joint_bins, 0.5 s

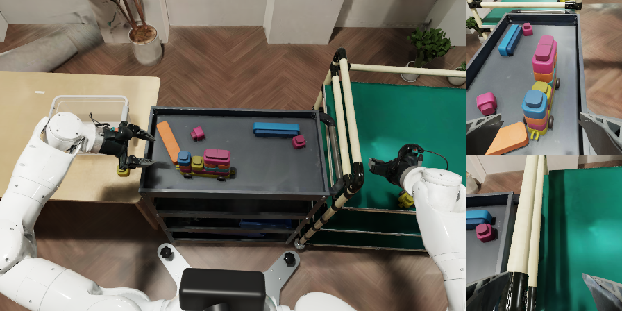R joints -43 8 43 -99 103 48 -2, 465 -459 302, 67 10 -74, 3 -99 -11, 62. L joints -14 -21 21 -78 -60 4 -71, 470 243 298, 16 -77 -62, -98 -17 -4, 67. Camera 8 -3 1199, 45 0 -89, 4 -100 3

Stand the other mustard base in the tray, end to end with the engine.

124 128 120 141 143 118 105 216 128 128 128 128 128 128 128 232
